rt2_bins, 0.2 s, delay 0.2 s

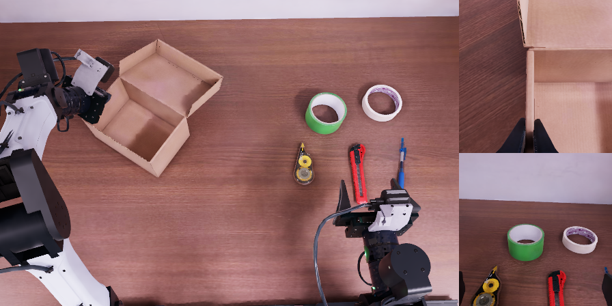R 235 -241 175, 99 0 -16, 1 -100 3, 94. L 486 298 89, 52 -36 -77, -57 -82 0, 5. Camera 31 27 897, 36 -1 -93, -2 -100 0

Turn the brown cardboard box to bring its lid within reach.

0 128 128 128 128 128 128 0 123 132 132 129 127 148 255
